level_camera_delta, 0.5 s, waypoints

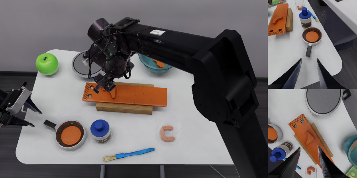R -73 597 401, -19 97 13, 59 1 81, 47. L -319 650 301, 73 65 -23, -29 -1 -96, 40. Camera 708, -1 85 53, 100 1 0

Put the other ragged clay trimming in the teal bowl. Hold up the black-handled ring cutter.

R500500500500500500501 L505499495497503489499
